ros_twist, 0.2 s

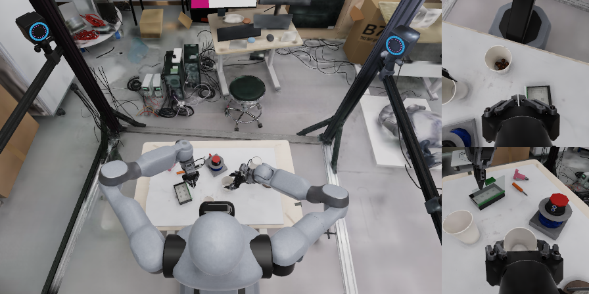R 479 -47 82, 22 60 -76, 94 -34 0, 72. L 429 140 115, -24 -9 -97, -35 94 0, 4. Camera -157 -11 1459, 54 0 -84, -1 -100 0

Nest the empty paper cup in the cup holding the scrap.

right_twist: {linear: {x: -0.003, y: -0.001, z: 0.040}, angular: {x: 0.00, y: 0.00, z: 0.00}}
right_gripper: {position: 0.066}
left_twist: {linear: {x: 0.000, y: 0.000, z: 0.000}, angular: {x: 0.00, y: 0.00, z: 0.00}}
left_gripper: {position: 0.003}
